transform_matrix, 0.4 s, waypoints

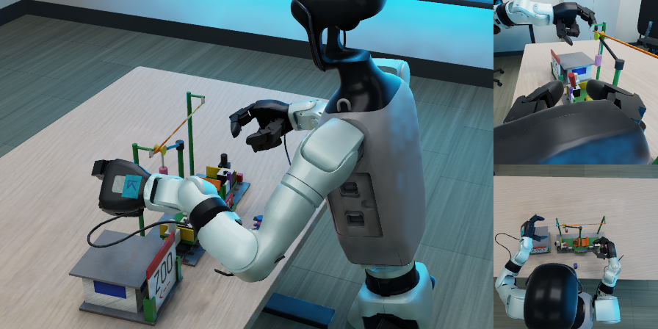R 270 -122 181, 25 96 -16, 97 -25 1, 27, tips -11 64 126, -11 99 124, -47 42 56. L 362 138 186, 39 -73 -57, 91 19 37, 78, tips 17 34 126, 18 124 132, 46 40 54. Camera -291 1056 861, 37 -79 -50, -91 -42 0
right matrix: 0.030 0.969 0.247 0.270 0.159 -0.248 0.955 -0.122 0.987 0.011 -0.161 0.181; gripper: 0.027; thumb: -0.011 0.064 0.126; index: -0.011 0.099 0.124; middle: -0.047 0.042 0.056
left matrix: 0.161 0.907 0.390 0.362 0.660 0.195 -0.726 0.138 -0.734 0.374 -0.567 0.186; gripper: 0.078; thumb: 0.017 0.034 0.126; index: 0.018 0.124 0.132; middle: 0.046 0.040 0.054

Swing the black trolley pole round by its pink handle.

right matrix: 0.030 0.969 0.247 0.270 0.158 -0.248 0.956 -0.122 0.987 0.010 -0.160 0.181; gripper: 0.033; thumb: -0.011 0.065 0.126; index: -0.010 0.098 0.124
left matrix: -0.146 0.908 0.392 0.330 0.299 0.418 -0.858 0.052 -0.943 -0.008 -0.332 0.157; gripper: 0.082; thumb: 0.017 0.035 0.126; index: 0.018 0.123 0.132
